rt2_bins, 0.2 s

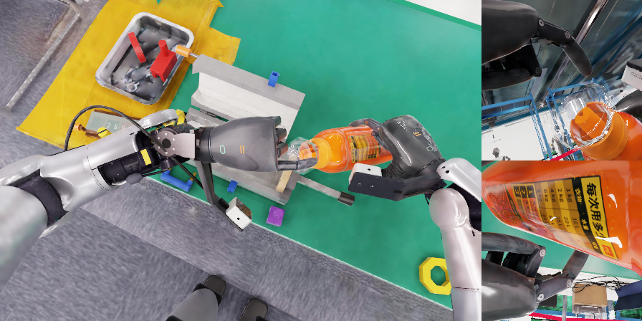R 486 -48 172, 1 55 -84, 80 50 33, 79, tips 45 93 142, 58 156 152, 32 95 72, 10 104 72, -13 111 70. L 379 71 248, 62 -60 -50, 1 65 -76, 91, tips 50 -79 145, 49 -165 153, 18 -97 70, -3 -104 71, -18 -108 68. Camera 203 77 759, 25 12 -96, 45 -89 0

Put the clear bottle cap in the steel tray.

0 128 128 128 128 128 128 90 128 128 128 128 128 128 128 128 128 128 128 128 128 128 128 138 118 120 129 127 128 22 128 128 128 128 128 128 128 128 128 128 128 128 128 128 128
